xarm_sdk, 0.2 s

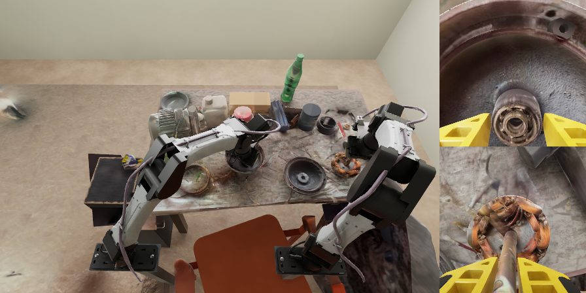R 325 -474 115, 26 -8 -96, -18 -98 4, 14. L 345 -97 54, 25 -14 -96, -49 -87 0, 39. Camera -128 -23 835, 56 2 -83, 2 -100 -1
right.set_servo_cartesian([325.4, -474.4, 115.4, 177.7, -15.6, -9.6])
right.set_gripper_position(127)
left.set_servo_cartesian([344.5, -97.0, 54.1, -179.9, -16.6, -29.5])
left.set_gripper_position(354)

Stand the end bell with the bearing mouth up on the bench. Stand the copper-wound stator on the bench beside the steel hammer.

right.set_servo_cartesian([331.8, -472.5, 122.8, 178.1, -18.5, -8.7])
right.set_gripper_position(0)
left.set_servo_cartesian([357.2, -121.5, 79.7, -181.5, -21.6, -28.5])
left.set_gripper_position(0)
